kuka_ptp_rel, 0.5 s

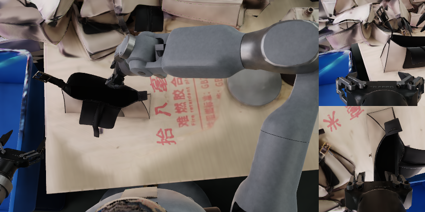R joints -137 -74 83 101 -73 32 -2, 450 80 175, 14 40 -91, -94 34 1, 50. L joints 129 -71 -73 -136 -27 30 32, 295 331 162, 76 -24 -60, -30 -95 1, 102. Camera 83 -38 1264, 23 -2 -97, -9 -100 0

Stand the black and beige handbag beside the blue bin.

R: PTP_REL {A1 4.40, A2 0.93, A3 -1.41, A4 2.01, A5 1.61, A6 -0.23, A7 1.69}
R: GRIP(51.0)
